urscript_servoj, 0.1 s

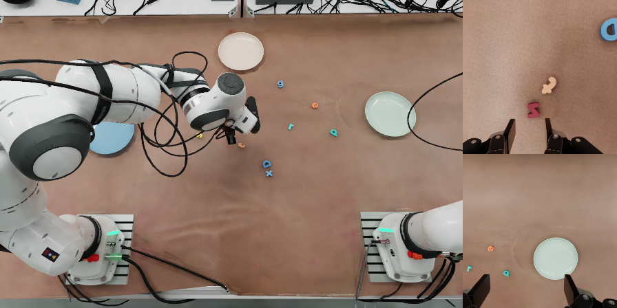R joints 4 8 -1 -88 -1 95 6, 597 -487 413, -2 -1 -100, -4 -100 1, 89. L joints -31 27 -21 -118 17 141 18, 360 64 62, 0 1 -100, -99 -13 0, 39. Camera -36 52 1027, 32 1 -95, -1 -100 -1
servoj([0.0749, 0.1374, -0.0108, -1.5282, -0.0151, 1.6530, 0.1017]) # right
rq_move(0) # right
servoj([-0.5424, 0.4676, -0.3610, -2.0648, 0.2937, 2.4677, 0.3156]) # left
rq_move(142) # left

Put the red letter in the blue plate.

servoj([-0.5701, 0.5368, -0.3318, -2.0504, 0.3195, 2.5228, 0.2808]) # left
rq_move(141) # left
